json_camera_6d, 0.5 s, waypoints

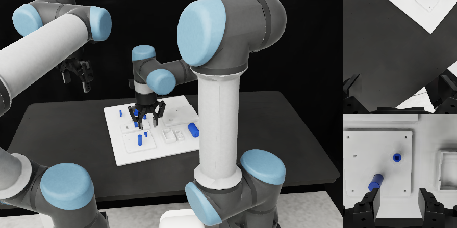R -87 37 1199, 1 81 58, 96 -18 24, 43. L -295 -90 1006, 0 82 58, 81 34 -48, 85. Camera 824, 0 -82 -58
{"right": {"position": [-0.087, 0.037, 1.199], "rotation": [-0.295, -0.554, 0.778, 0.955, -0.178, 0.236], "gripper": 0.043}, "left": {"position": [-0.295, -0.090, 1.006], "rotation": [0.591, -0.465, 0.659, 0.807, 0.344, -0.480], "gripper": 0.085}}

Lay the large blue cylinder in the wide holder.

{"right": {"position": [0.080, 0.008, 1.252], "rotation": [-0.306, -0.551, 0.776, 0.952, -0.174, 0.251], "gripper": 0.043}, "left": {"position": [-0.295, -0.090, 1.006], "rotation": [0.591, -0.465, 0.659, 0.807, 0.344, -0.480], "gripper": 0.085}}
